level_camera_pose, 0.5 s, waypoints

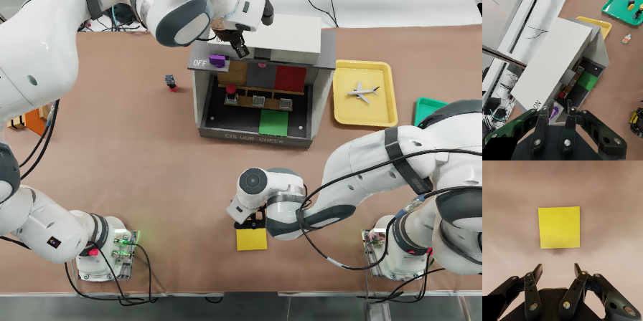R 24 986 179, 0 100 0, -100 0 -5, 70. L -13 579 543, 18 92 34, 44 24 -87, 32. Camera 1042, -1 94 35, 100 1 0
R506747295500600500400500495070 L497645386518592534544524413032

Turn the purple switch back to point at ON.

R506746295501600500400501495070 L482640392502600502492502400032
